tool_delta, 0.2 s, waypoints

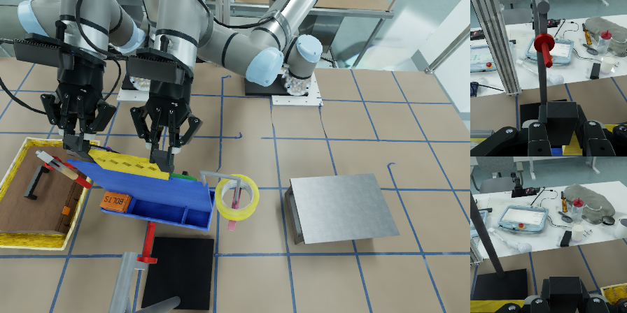R -292 384 231, -14 59 -80, -99 0 17, 27. L -121 380 203, -13 58 -81, -99 0 17, 27. Camera 813, 5 87 49, 100 -5 0

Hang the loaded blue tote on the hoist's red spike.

R505500496500501499473 L503500498500500500473
